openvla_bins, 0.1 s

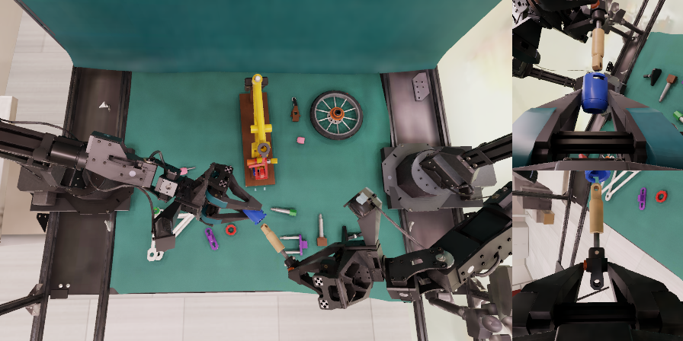R 73 173 449, -81 22 55, 55 -9 83, 25. L -6 76 493, 93 35 6, -27 57 77, 27. Camera 793, 2 -22 -97

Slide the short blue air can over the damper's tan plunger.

128 128 128 128 128 128 0 128 128 128 128 128 128 0
